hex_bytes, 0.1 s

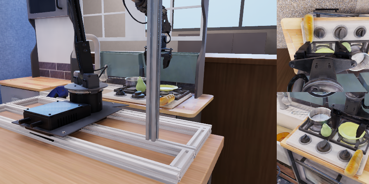R 63 64 728, -2 100 10, -86 -6 51, 56. Camera 191, 0 21 98, 100 0 0

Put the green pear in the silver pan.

7AF87F83682881F7E118C
